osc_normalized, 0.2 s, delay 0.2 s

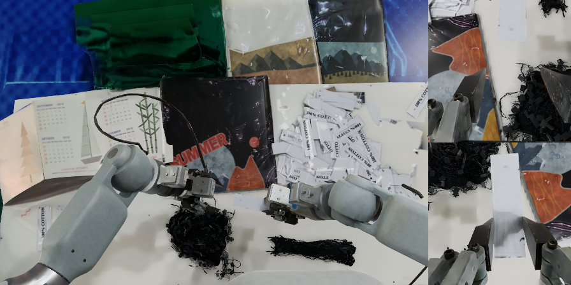R 281 -56 97, 9 49 -87, 98 -20 -1, 30. L 300 58 95, -9 -64 -77, -99 14 0, 56. Camera 102 71 1408, 25 0 -97, -1 -100 0

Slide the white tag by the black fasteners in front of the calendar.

[0.002, 0.007, 0.003, 0.006, -0.007, 0.006, 0.49, -0.007, -0.047, -0.007, 0.000, 0.000, 0.000, -0.11]
